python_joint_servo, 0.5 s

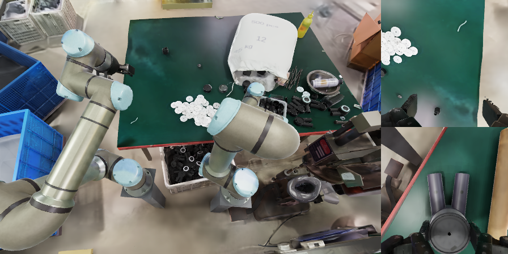R joints 65 -88 135 -137 -91 25, 402 -299 41, 0 0 -100, 75 66 0, 58. L joints 73 -126 112 -104 -83 -15, 379 318 420, 48 -2 -88, 0 100 -2, 88. Camera -200 -31 1050, 47 3 -88, 8 -100 1
right.servo_j([1.139, -1.543, 2.352, -2.392, -1.583, 0.437])
right.gripper.move(0.058)
left.servo_j([1.271, -2.198, 1.947, -1.823, -1.452, -0.260])
left.gripper.move(0.088)

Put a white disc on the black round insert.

right.servo_j([1.179, -1.657, 2.235, -2.151, -1.583, 0.477])
right.gripper.move(0.070)
